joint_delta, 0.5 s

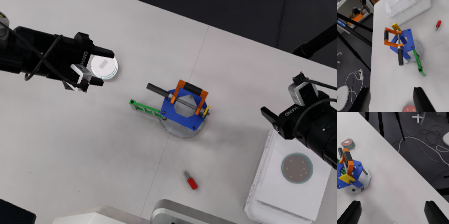R joints -70 -80 89 -107 -29 2 -48, 396 -168 225, 45 60 -66, 80 -60 -1, 87. L joints -59 84 -86 -89 4 -40 78, 337 234 222, 22 -80 -55, -86 11 -50, 58. Camera 165 19 1067, 15 5 -99, 33 -94 0

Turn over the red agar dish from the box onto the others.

R489504469440292788438501 L500500500500500500500501
